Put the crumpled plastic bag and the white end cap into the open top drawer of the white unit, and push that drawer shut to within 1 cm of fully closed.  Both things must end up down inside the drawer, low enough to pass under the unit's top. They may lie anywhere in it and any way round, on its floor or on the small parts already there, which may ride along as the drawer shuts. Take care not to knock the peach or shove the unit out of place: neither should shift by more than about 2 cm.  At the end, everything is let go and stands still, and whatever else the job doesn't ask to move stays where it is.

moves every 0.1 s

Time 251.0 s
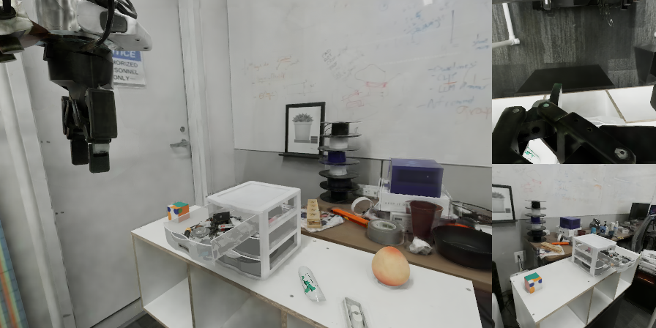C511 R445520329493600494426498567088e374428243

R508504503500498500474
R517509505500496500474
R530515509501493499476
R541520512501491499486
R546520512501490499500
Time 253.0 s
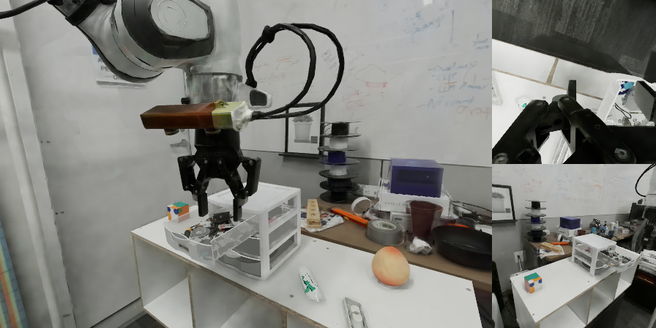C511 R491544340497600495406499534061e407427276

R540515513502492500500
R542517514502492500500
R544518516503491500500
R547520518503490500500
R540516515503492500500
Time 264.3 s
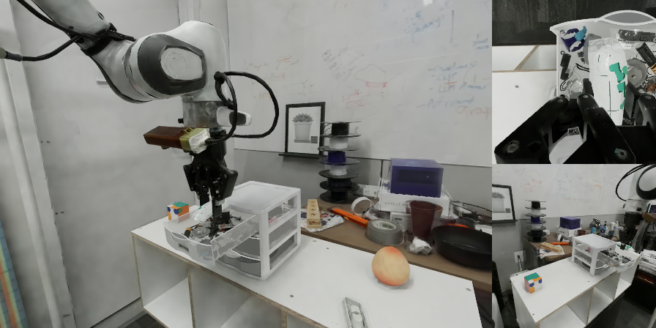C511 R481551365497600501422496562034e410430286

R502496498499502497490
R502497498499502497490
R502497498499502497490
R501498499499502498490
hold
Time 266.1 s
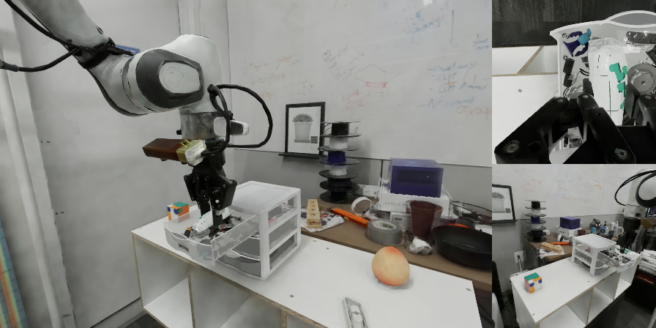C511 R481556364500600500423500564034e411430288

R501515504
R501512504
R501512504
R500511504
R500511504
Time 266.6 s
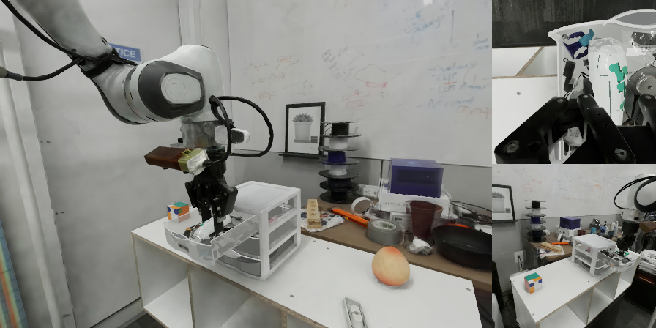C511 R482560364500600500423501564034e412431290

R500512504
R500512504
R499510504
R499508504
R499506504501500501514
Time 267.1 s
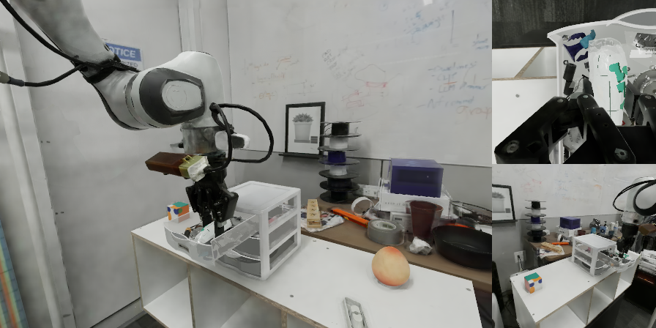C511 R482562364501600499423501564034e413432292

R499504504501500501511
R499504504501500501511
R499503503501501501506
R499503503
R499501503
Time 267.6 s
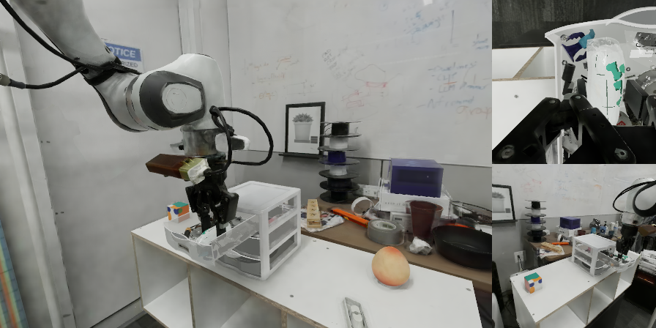C511 R482563364500600500424500565045e413432292

R499500502
hold
hold
hold
hold
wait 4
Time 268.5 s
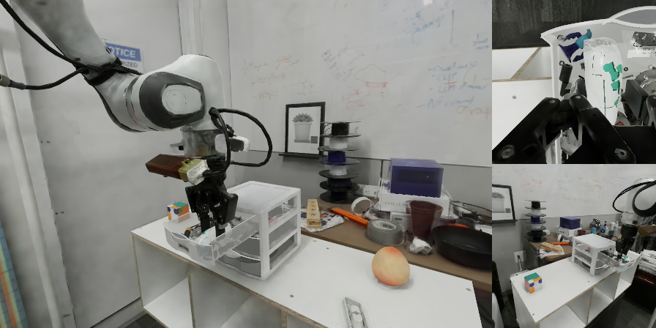C511 R481563365500600500424500565045e413432292

hold
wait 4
R500491500
R501482500
R505468497500498500500
R509456493499496501500
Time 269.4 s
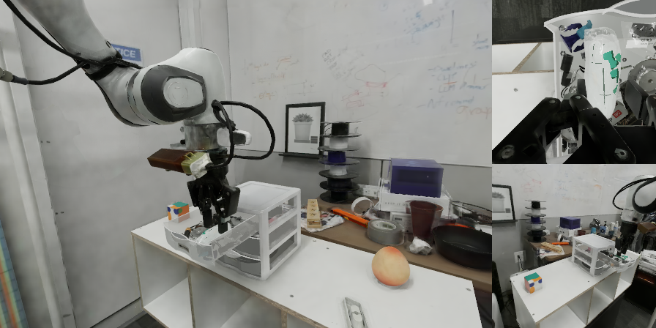C511 R483559366501600502423499564045e413432291

R520457487499494501517
R530463482498492501517
R528475482498493501515
R533489481498493501505
R536497481498492501500
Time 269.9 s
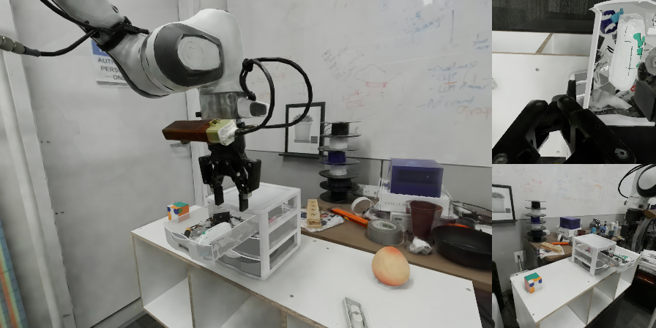C511 R494547361501600503418499557062e413431287

R541502481497492501500
R531505486497494501500
R533509488498494502500
R535511488498493502500
R541513486498492502500
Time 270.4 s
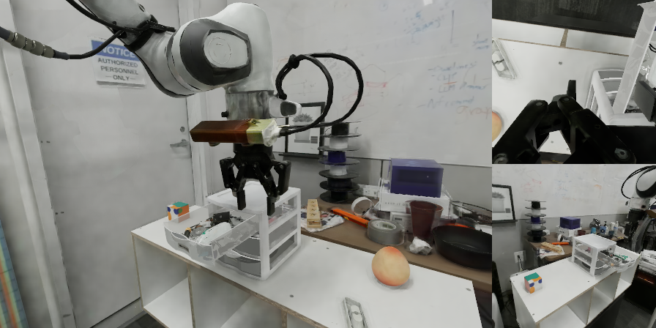C511 R506548356501600502413500549062e418433289

R532510488498494501500
R534513488498494501500
R535514488498494502500
R540516487498492502500
R532513489498494502500
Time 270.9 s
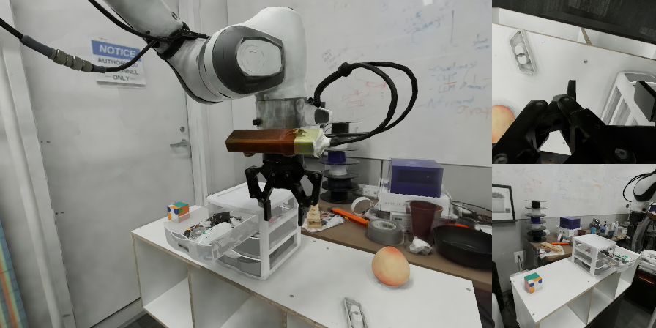C511 R519552351501600502409500541062e426437292

R533516489498494501500
R534518489498493501500
R539520487498492501500
R531516490498494501500
R533518490498494501500
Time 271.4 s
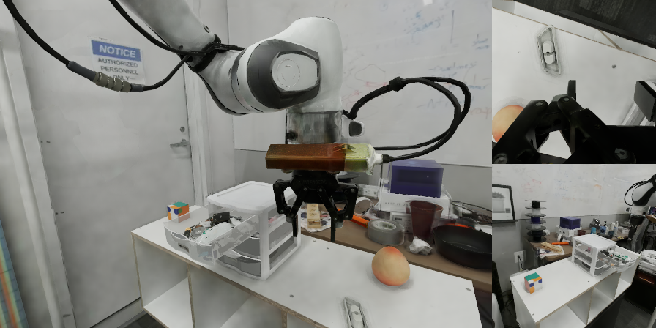C511 R531558346501600501406500533062e434443294

R532518491498494502500
R532517491499494502500
R525514494499495502500
R522513495499495502500
R518511497499496501500
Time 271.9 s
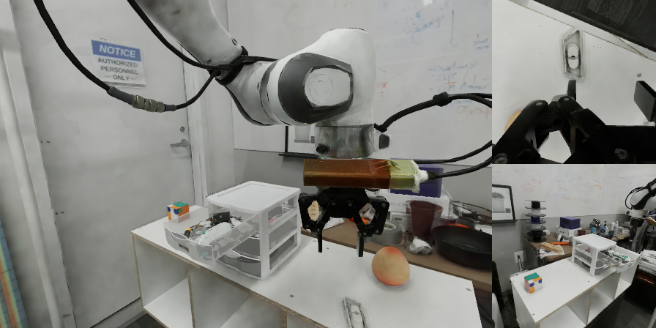C511 R541563342501600501404500528062e440449295

R516510498499496501500
R514509498499497501500
R512508499499497502500
R509506500
R508505500
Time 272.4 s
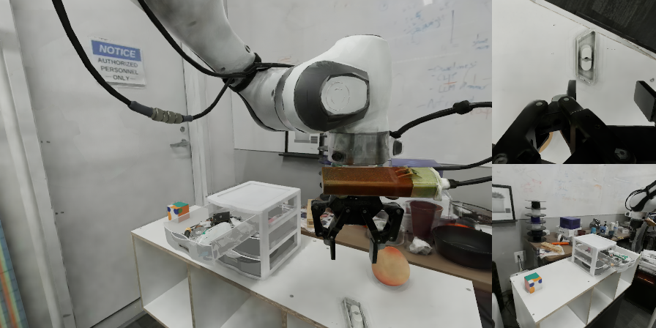C511 R546566340501600501403500523062e444453296

R507505500
R507505499499498501500
R508506499
R505505499
R503503500
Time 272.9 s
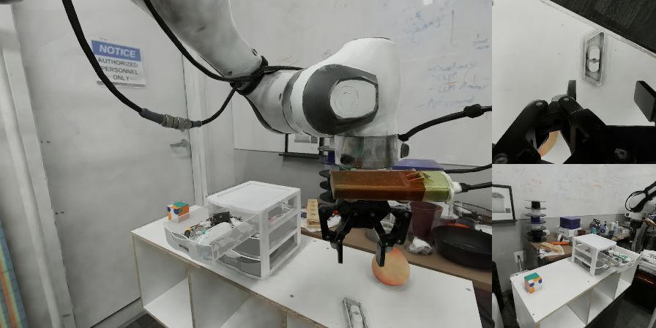C511 R549567340501600501402501522062e446455296

R501502501
R500501502
R499501502
R499502501
R500502501
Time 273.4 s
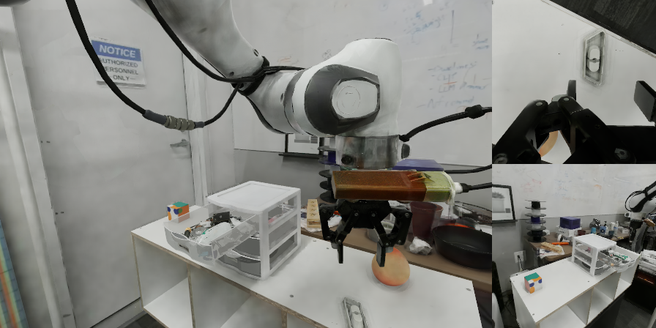C511 R549567340500600501402500522062e446455296

hold
hold
hold
hold
hold
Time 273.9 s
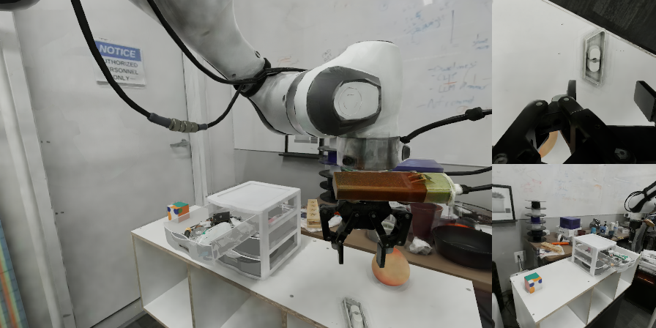C511 R549568340500600500402499521062e447457297

hold
R499507499
R499515498
R498528498
R499538498500502500500
R500545499
R501545500501502498500
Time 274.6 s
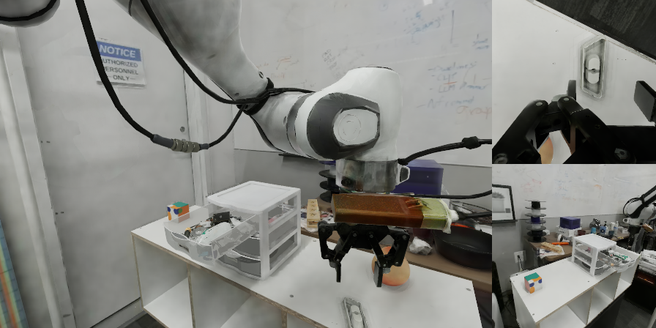C511 R548578339497600499402498522062e449460298

R502534500501502498500
R502528501502502498500
R503522502502502498500
R504518502502502498500
R504517502502501498500
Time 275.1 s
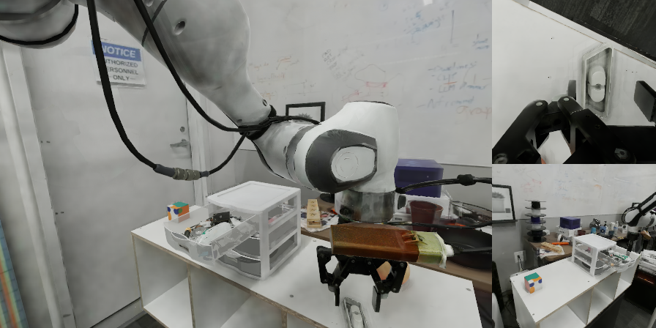C511 R547588338497600498403498523062e452465299

R504515503502501497500
R504513504502501497500
R504510504502501498500
R504509503
R505509503502501498500
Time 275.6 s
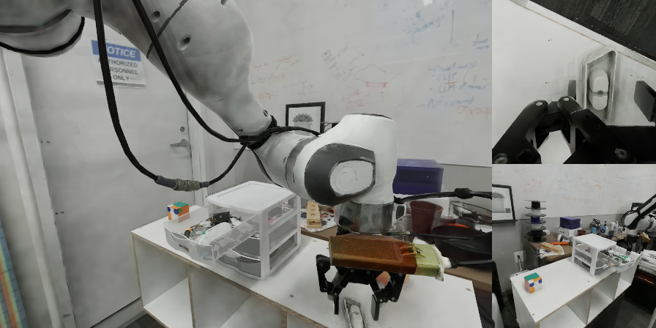C511 R547593339497600499403498523062e453467300

R505510503502501498500
R505509503502501498500
R504507503502501498500
R504504503502501497500
R504502503502501497500
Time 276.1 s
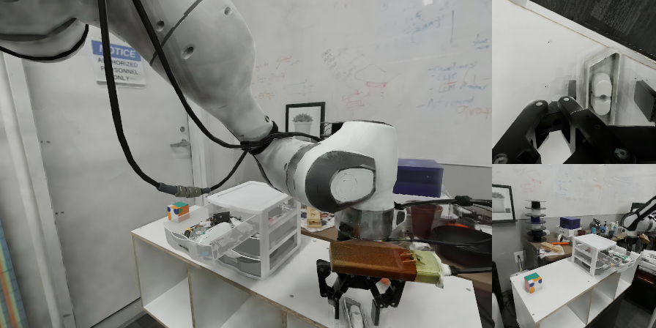C511 R547595339497600499403498523062e454469300

R504501503502501498500
R503501502
R502501501
hold
hold
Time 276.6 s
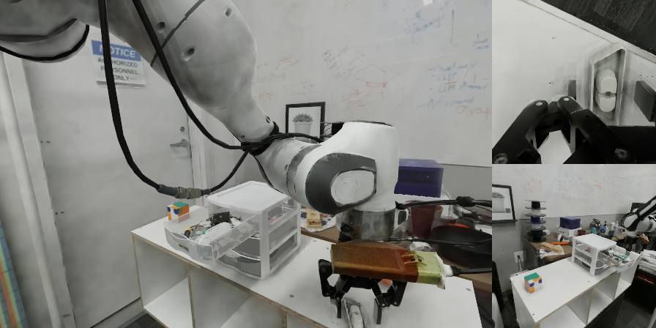C511 R549595339499600500403499523062e454469300

hold
hold
R498500500
R498500500
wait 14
R499500500
R499500500500500500460
R499500500500500500460
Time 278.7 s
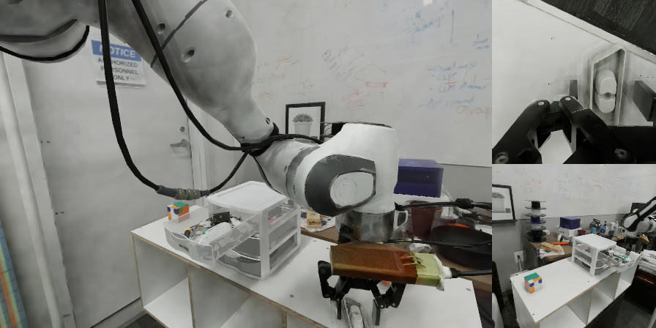C511 R548595339499600500403499524054e454469300

R499500500500500500460
R500500500500500500460
R500500500500500500460
R500500500500500500465
R500500500500500500465
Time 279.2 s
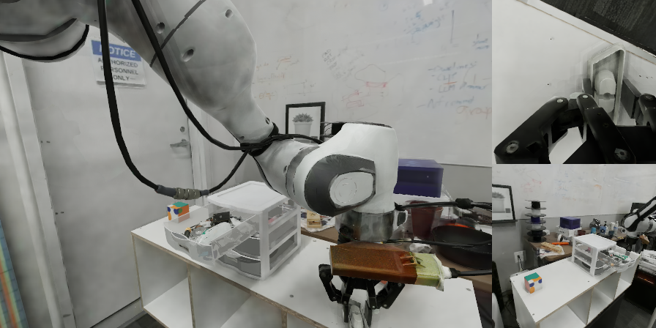C511 R548595339499600500403499524034e454469300

R500500500500500499465
hold
hold
hold
hold
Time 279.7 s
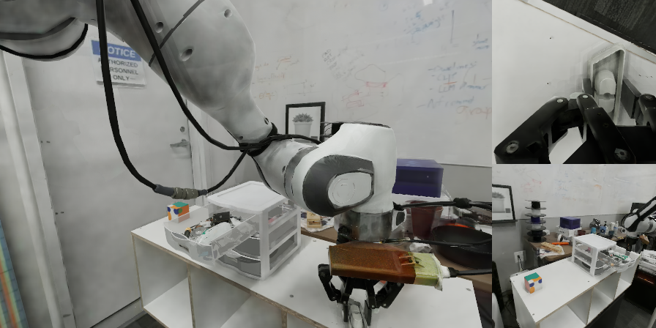C511 R548595339500600501403500524034e453468300

R500492499
R499484499
R493470500499501500490
R486460501499502501490
R472450501499504501490
R460444501498507502490
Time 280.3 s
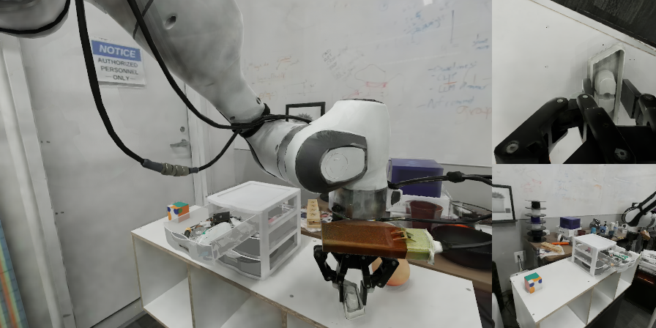C511 R546585342501600503404500527034e449461299

R449442500498508502490
R442442500497509502490
R438445500497509502490
R436448499497509502490
R436452500496509501490
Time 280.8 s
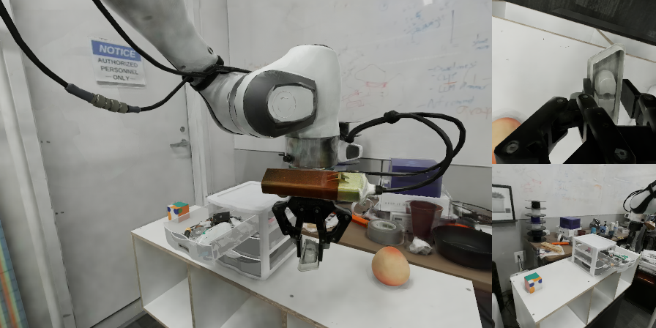C511 R527565347500600503408499538034e434444295

R436455501496509501490
R441462503496508501490
R447468503497507500490
R455473503497507500490
R458478505497507500490
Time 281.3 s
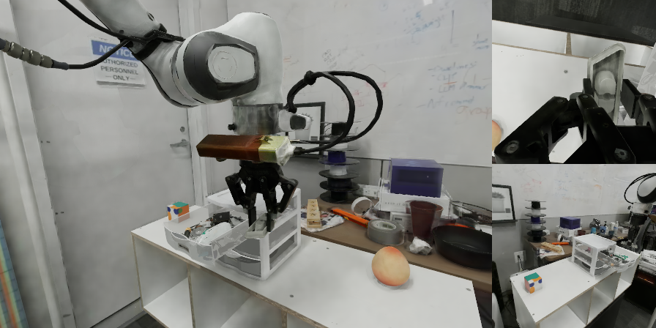C511 R505553352499600503412498548034e419433288

R460480508497506500490
R461482511497506500490
R461485515497506499490
R462488518496506499490
R463491519496506499490
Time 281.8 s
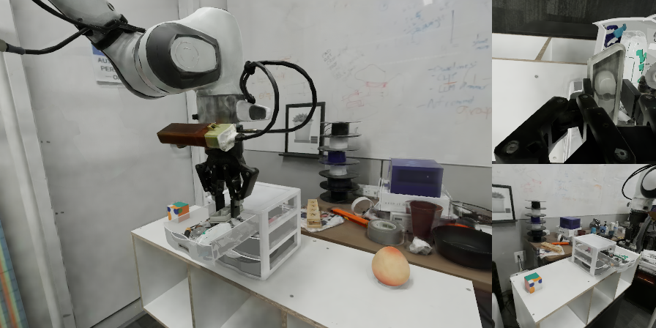C511 R489549359499600503417497556034e411429285

R464494522497506499490
R468496521497505499490
R474498519497505499490
R486497513497503499490
R491498511497503498490
